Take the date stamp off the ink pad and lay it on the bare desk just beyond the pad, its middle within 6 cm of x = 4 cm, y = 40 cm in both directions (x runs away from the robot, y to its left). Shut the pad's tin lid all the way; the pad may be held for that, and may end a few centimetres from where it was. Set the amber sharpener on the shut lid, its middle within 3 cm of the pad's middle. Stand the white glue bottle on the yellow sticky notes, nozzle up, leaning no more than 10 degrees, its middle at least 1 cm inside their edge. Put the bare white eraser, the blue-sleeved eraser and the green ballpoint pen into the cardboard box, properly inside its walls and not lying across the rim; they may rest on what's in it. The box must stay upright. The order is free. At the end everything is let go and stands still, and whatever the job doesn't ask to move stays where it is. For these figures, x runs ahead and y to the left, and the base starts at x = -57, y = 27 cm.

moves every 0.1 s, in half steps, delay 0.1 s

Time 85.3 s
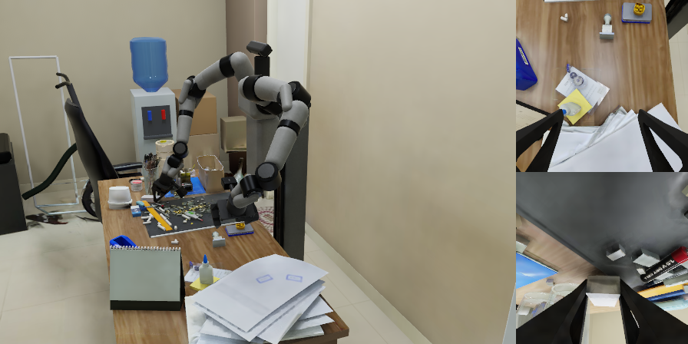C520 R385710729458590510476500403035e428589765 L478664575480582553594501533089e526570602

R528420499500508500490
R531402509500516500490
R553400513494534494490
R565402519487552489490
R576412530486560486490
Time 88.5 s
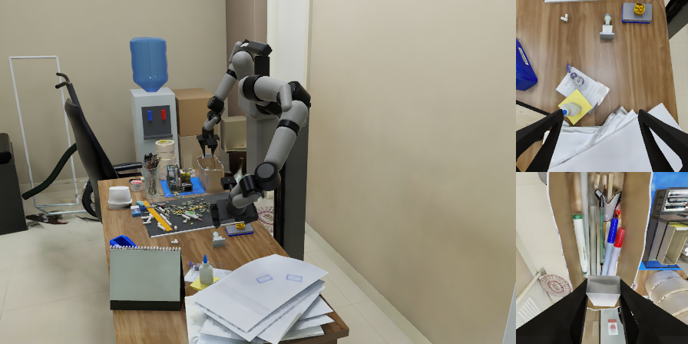C520 R436680791497600508405499470035e482555799 L478664575480582553594501533089e526570602

R504546499
R501546498
R503548497
R503538497
R501528496
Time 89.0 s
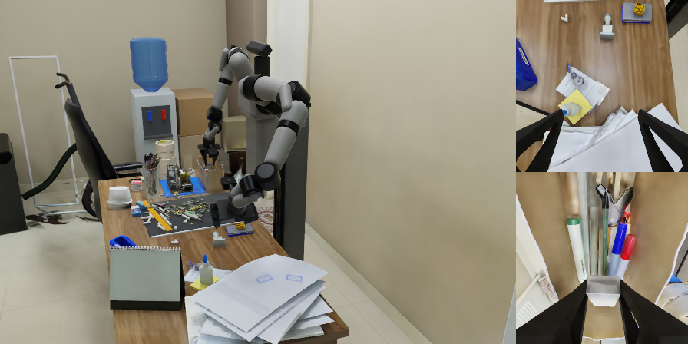C520 R437692791498600508405500470035e469561798 L478664575480582553594501533089e526570602

R496518499
R498516499
R500510500
R501506504
R501502504502502501514
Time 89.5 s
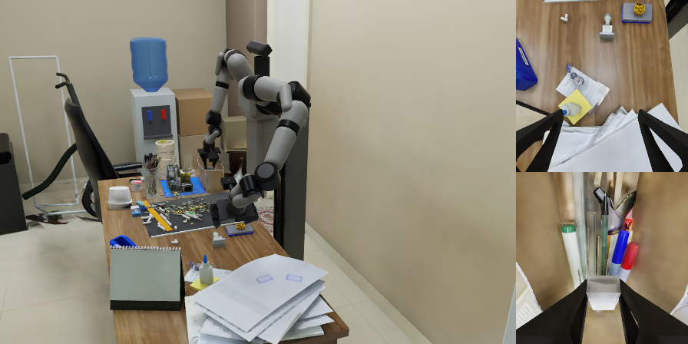C520 R437696790498600507405500469035e465564798 L478664575480582553594501533089e526570602

R501502504502502501512
R501500504503500499510
hold
hold
hold
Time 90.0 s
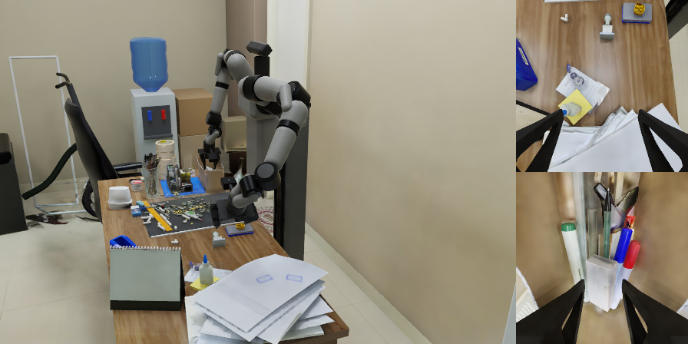C520 R437696791498600508405500470045e465564798 L478664575480582553594501533089e526570602

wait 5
R500470500
R500442500
R496406492
R498386487
R481414434
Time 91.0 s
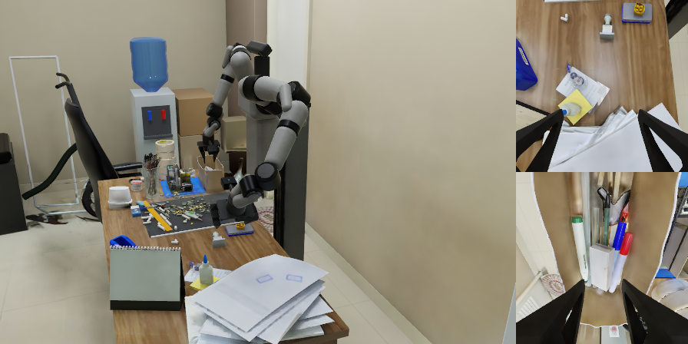C520 R437684790500600509405502469045e474558798 L478664575480582553594501533089e526570602

R470452387
R468478351
R466486350
R464492356
R467496354
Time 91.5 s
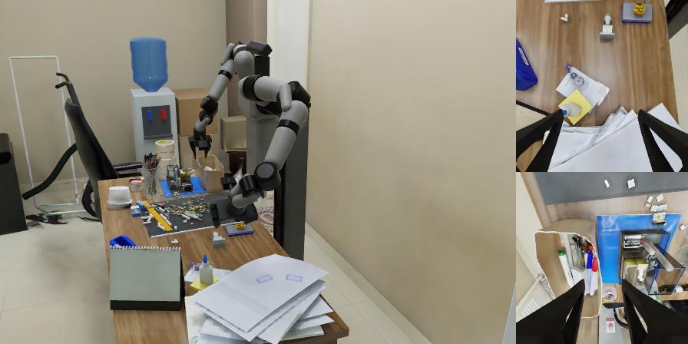C520 R428674763497599510404500472045e472558797 L478664575480582553594501533089e526570602

R457504359496494499500
R445510363494494498500
R430520380495494496500
R421528395495494496500
R415534404495492496500
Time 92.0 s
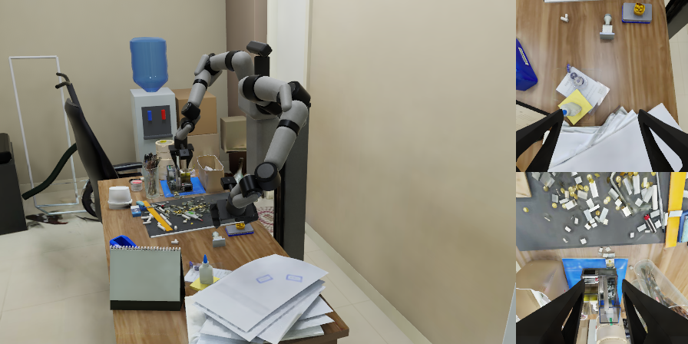C520 R411675731496600506405499468045e443571786 L478664575480582553594501533089e526570602

R412536407496492494500
R408536407495492496500
R405534404494492498500e450568427
R408540406493492495500e458570421
R413546410493492495500
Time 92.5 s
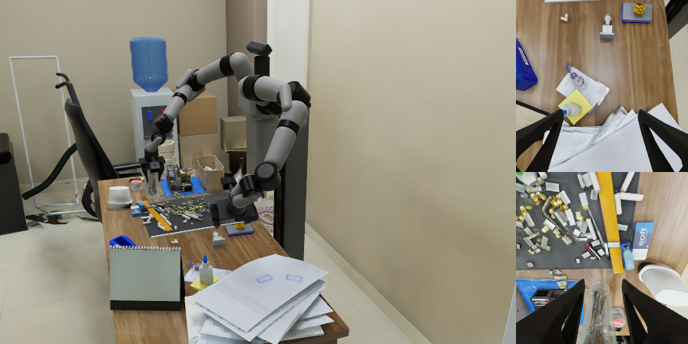C520 R384683708498600502407499465045e427586768 L478664575480582553594501533089e526570602

R436562430497494497500
R456572446499494497500
R482566468
R495554483
R497526490
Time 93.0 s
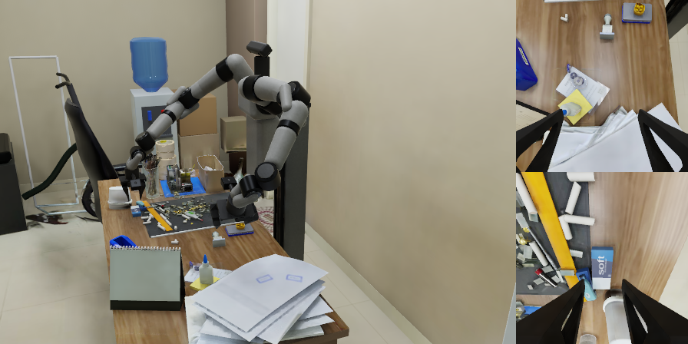C520 R369697696500600501408500461045e423600751 L478664575480582553594501533089e526570602

R499506496
hold
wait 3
R502516501497502501500
R503532503497506501500
R507530505
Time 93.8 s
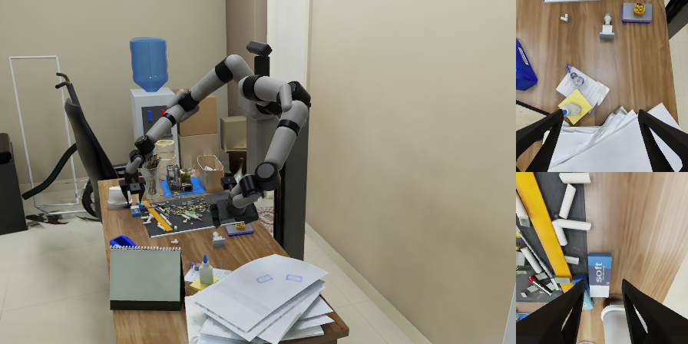C520 R369701695500600499407500462045e423603749 L478664575480582553594501533089e526570602

R509528505
R500524500
R498516499
R503516499
R501516498
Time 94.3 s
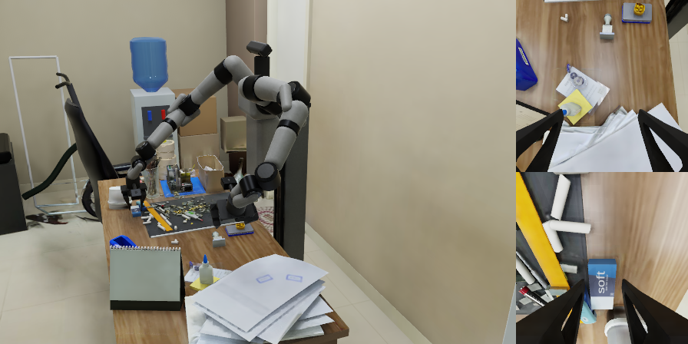C520 R370707696500600499407500463045e423607747 L478664575480582553594501533089e526570602

R500516500
R503516499
R500516500
R500516500
R500510500
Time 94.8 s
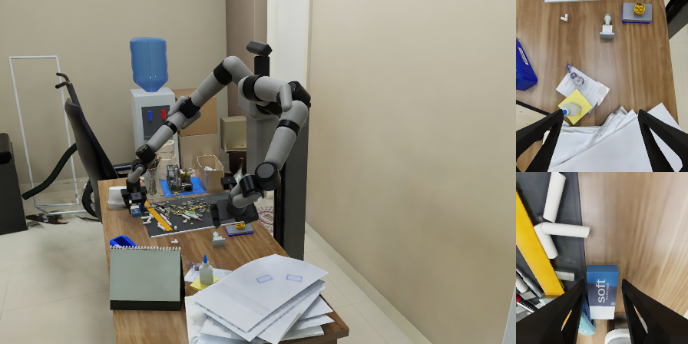C520 R370710696500600499407500463045e424609745 L478664575480582553594501533089e526570602

R503504499
R501500498500502500460
R498500499500502500460
R500500500500502500466
R499500502502500501466
